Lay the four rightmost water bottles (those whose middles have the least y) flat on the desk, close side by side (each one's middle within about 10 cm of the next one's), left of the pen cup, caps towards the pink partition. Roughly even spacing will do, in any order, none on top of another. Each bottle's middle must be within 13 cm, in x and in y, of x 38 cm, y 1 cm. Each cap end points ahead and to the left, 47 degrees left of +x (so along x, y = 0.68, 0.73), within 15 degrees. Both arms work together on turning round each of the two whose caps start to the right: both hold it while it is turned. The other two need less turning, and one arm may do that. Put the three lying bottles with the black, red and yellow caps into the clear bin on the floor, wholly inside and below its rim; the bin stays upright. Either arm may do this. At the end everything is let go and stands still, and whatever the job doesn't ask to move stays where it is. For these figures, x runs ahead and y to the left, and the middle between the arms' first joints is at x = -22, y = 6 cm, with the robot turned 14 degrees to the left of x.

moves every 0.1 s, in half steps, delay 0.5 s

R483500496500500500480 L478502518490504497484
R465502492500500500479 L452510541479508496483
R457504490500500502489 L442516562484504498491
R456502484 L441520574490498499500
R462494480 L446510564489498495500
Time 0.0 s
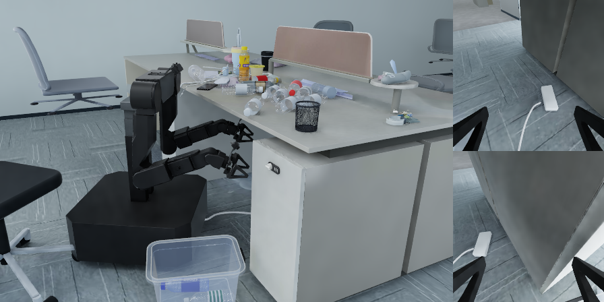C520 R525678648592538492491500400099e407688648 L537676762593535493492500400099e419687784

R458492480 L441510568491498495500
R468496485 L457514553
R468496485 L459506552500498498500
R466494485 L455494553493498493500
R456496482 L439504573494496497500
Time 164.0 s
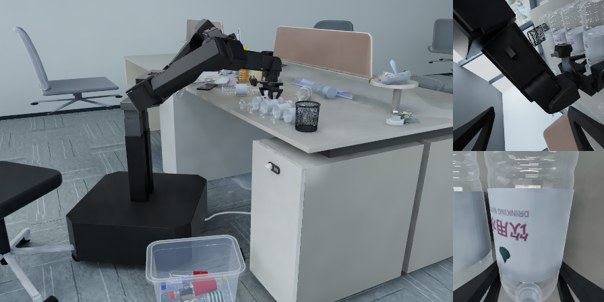C520 R549612688496599489455508589067e485544649 L517558703557522421525587543084e466534814

R493404469525496473500
R483424453516498480500
R478442446509500485500
R481458454505500487500
R489472473503500492500
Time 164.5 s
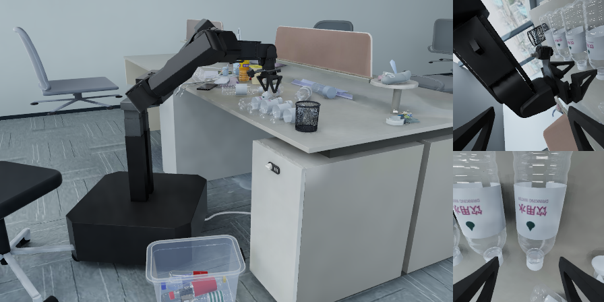C520 R550594686516599502455505589068e477538641 L517558703557522421525587543084e466534814

R492476477500500496500
R490476477496500498500
R491474469
R495472470498502496500
R496480476
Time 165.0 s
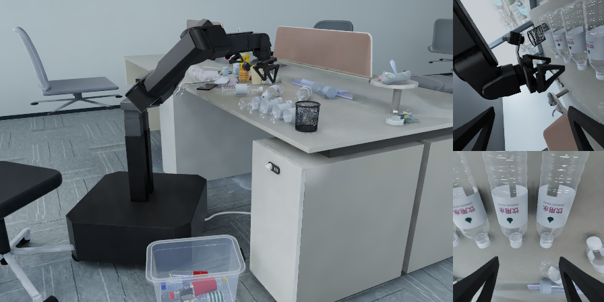C520 R546584675526596511455502589068e468535627 L517558703557522421525587543084e466534814

R496484480496502498500
R496484478496504496500
R498482478
R496482478498502498500
R498484482
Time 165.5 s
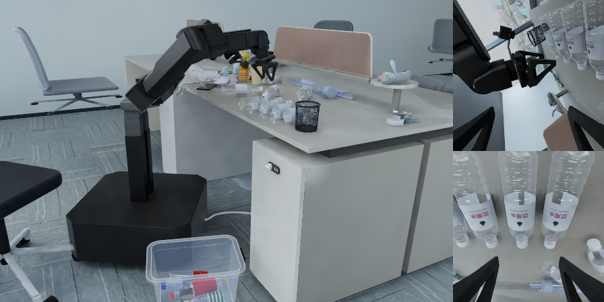C520 R544581671526596510454503589068e465534624 L517558703557522421525587543084e466534814

R501486486
R503486490
R503486492
R503486492
R503486492
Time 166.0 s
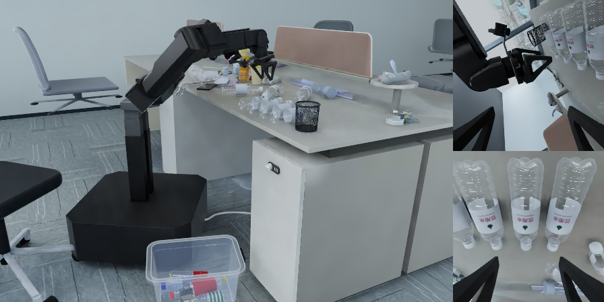C520 R543580668525597508454505589068e463534623 L517558703557522421525587543084e466534814

R503488494
R502492496
R502496496
R502498498
R502498498
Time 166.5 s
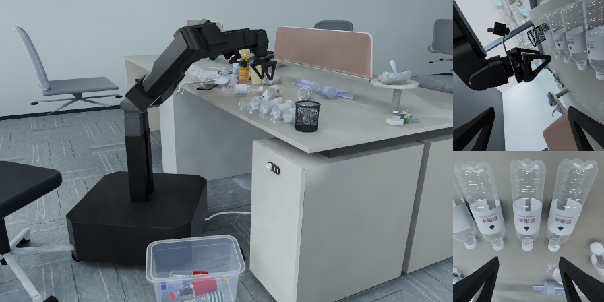C520 R543580667526596507455505589068e463534622 L517558703557522421525587543084e466534814

hold
hold
hold
hold
hold
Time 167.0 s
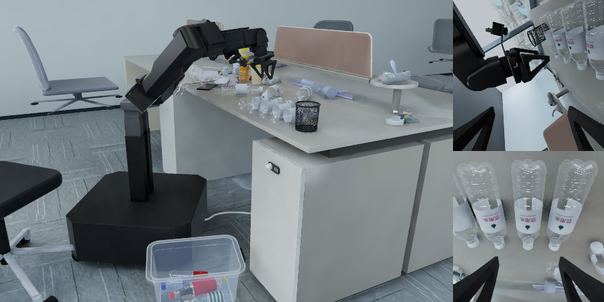C520 R543579667526596507455506589068e463533623 L517558703557522421525587543084e466534814

hold
hold
hold
hold
hold
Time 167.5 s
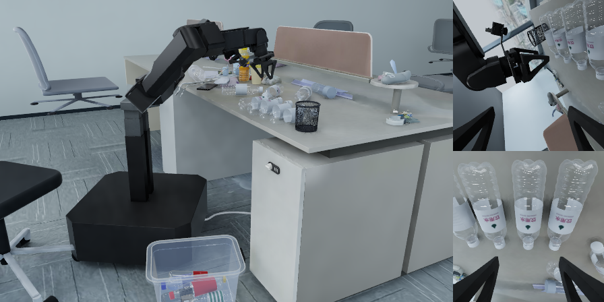C520 R543579667526596507455506589068e462533622 L517558703557522421525587543084e466534814

hold
hold
hold
hold
hold
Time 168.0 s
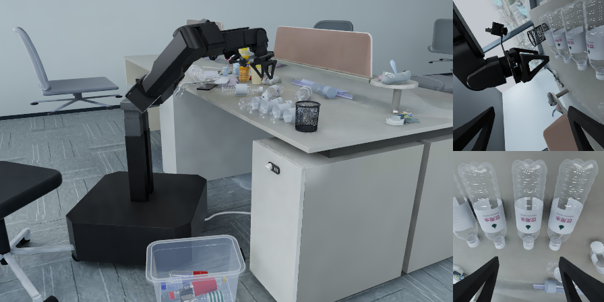C520 R543579667526596507455506589068e462533622 L517558703557522421525587543084e466534814

done
